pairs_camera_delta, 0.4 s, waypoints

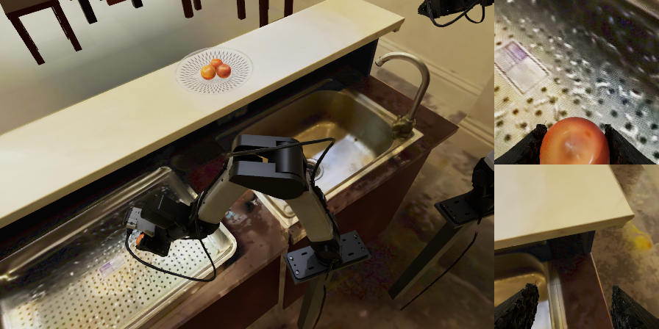R 516 -443 906, -24 -20 95, 94 -30 18, 51. L -278 204 856, -74 36 57, 10 -78 62, 39. Camera 814, -6 -63 -77

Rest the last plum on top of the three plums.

R: position x=+0 y=+0 z=+0 rotation rx=-0.1 ry=+0.0 rz=+0.0 | L: position x=+65 y=-144 z=-58 rotation rx=+1.2 ry=+16.2 rz=+16.2 grip=-2
